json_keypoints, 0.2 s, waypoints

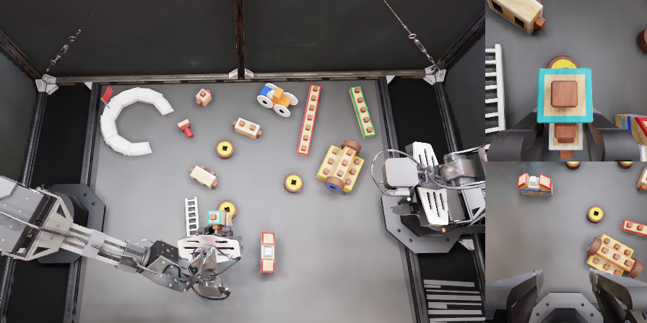R 0 -290 239, -1 44 -90, 100 1 0, 51. L -29 51 46, 50 -27 -83, -5 -96 28, 31. Camera -146 0 925, 31 0 -95, -3 -100 -1
{"right": {"points": [0.6, -342.8, 347.3, -35.4, -290.8, 239.4, 35.3, -290.1, 239.3]}, "left": {"points": [-89.0, 83.7, 145.1, -30.6, 27.1, 53.2, -28.1, 75.9, 38.9]}}

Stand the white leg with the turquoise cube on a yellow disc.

{"right": {"points": [0.9, -342.0, 347.1, -35.5, -289.9, 239.2, 36.4, -289.7, 239.0]}, "left": {"points": [-88.5, 77.7, 152.0, -23.7, 36.6, 59.2, -25.8, 55.1, 51.7]}}
